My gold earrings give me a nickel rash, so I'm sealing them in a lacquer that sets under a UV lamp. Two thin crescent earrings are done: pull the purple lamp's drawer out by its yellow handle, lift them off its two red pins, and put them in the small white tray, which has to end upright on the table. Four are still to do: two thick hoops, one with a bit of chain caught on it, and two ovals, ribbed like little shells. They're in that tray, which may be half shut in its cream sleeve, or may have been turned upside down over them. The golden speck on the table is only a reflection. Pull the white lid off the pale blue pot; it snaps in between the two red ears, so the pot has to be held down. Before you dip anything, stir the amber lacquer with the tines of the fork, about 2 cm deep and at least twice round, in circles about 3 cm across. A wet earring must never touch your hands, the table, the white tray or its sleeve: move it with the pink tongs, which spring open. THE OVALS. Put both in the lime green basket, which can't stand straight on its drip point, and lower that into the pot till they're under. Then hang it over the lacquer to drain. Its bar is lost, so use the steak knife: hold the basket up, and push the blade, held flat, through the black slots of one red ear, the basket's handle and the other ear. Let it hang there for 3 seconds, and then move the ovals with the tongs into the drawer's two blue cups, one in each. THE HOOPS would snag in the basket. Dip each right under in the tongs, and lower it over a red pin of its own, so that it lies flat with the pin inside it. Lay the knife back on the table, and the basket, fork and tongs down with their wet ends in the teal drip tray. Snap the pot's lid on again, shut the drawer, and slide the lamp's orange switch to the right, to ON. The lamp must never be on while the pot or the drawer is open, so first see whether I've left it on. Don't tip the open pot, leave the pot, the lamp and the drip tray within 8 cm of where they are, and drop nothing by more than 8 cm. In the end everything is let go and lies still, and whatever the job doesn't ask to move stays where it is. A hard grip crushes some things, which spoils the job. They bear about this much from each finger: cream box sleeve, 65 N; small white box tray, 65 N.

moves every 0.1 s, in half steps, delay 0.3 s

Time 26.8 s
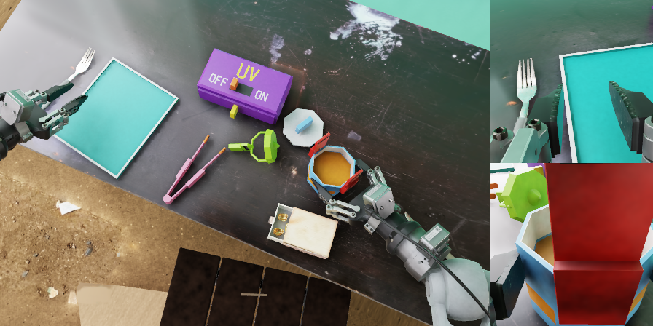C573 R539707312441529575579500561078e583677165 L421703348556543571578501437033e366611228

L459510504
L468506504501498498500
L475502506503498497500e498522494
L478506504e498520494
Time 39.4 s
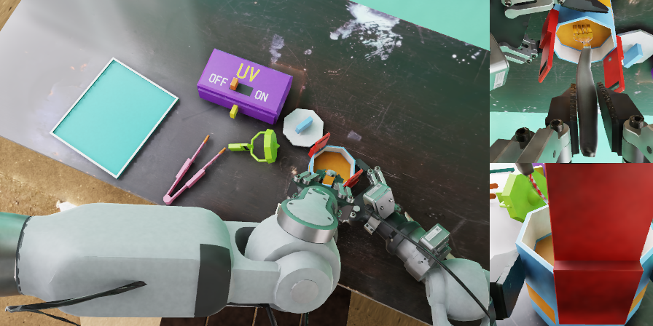C573 R539707312441529575579500561078e583677165 L537678301531578554409509540015e425600260

L501500529
L489500526
L477500522
L470500511
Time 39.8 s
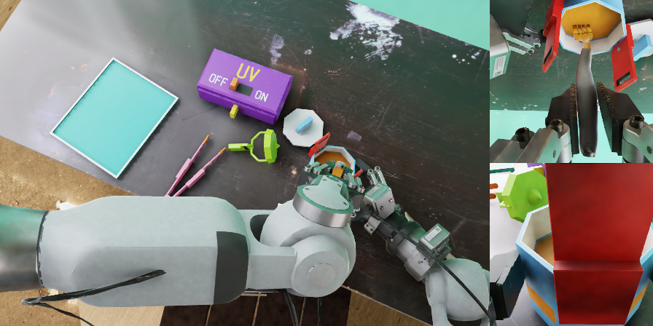C573 R539707312441529575579500561078e583677165 L540678305531578554409509540015e428601260

L468502499
L476502482
L480500475
L493500469
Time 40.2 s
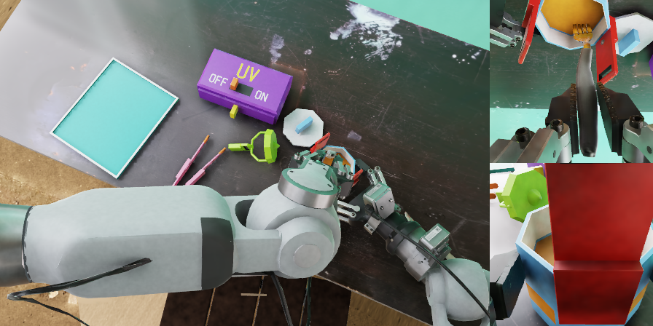C573 R539707312441529575579500561078e583677165 L536678308531578554408509539015e425601260

L500500466
L513500469
L523500474
L531500486e524514503
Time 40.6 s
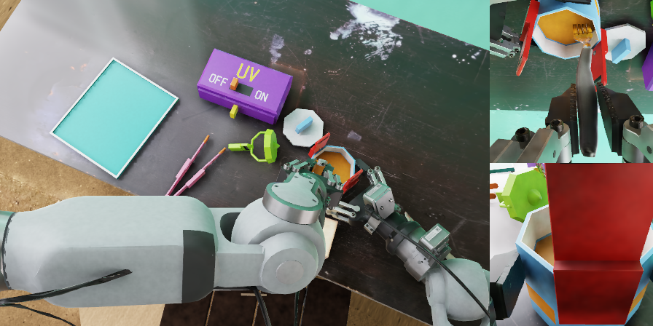C573 R539707312441529575579500561078e583677165 L533678304531578555408509539015e421601259

L533500498e526516504
L527502513
L523500520
L511498528
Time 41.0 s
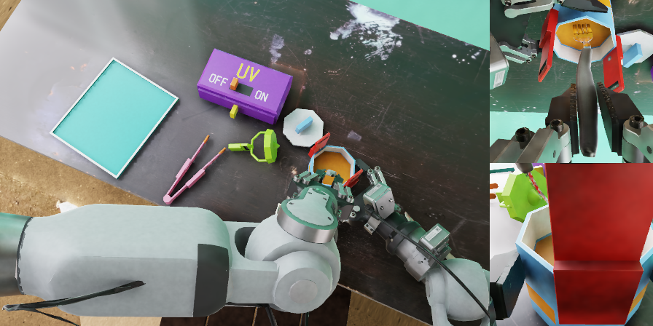C573 R539707312441529575579500561078e583677165 L537678301531578554409509539015e425602260

L503498530
L487500527
L477500522
L469500509
